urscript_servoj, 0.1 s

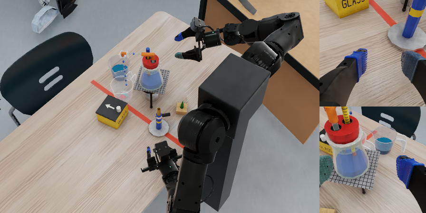R joints 23 80 -52 96 62 22 16, 331 -218 249, 73 58 -36, 62 -78 1, 77. L joints 14 -37 49 76 -30 12 -37, 194 85 60, 83 -46 -33, -48 -88 0, 41. Camera -186 544 1206, 35 -44 -83, -78 -63 1
servoj([0.3973, 1.3976, -0.9085, 1.6686, 1.0855, 0.3780, 0.2798]) # right
rq_move(41) # right
servoj([0.2504, -0.6521, 0.8620, 1.3341, -0.5164, 0.2077, -0.6452]) # left
rq_move(140) # left

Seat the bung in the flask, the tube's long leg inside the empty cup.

servoj([0.3807, 1.4403, -0.9066, 1.7041, 1.1253, 0.3539, 0.3043]) # right
rq_move(38) # right
